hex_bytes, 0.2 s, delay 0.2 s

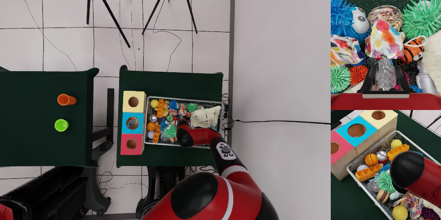R 136 983 -56, 5 94 35, 99 1 -15, 28. Camera 1036, 2 100 0, 100 -2 0

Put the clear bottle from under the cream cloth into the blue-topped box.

8078067C2800800800861
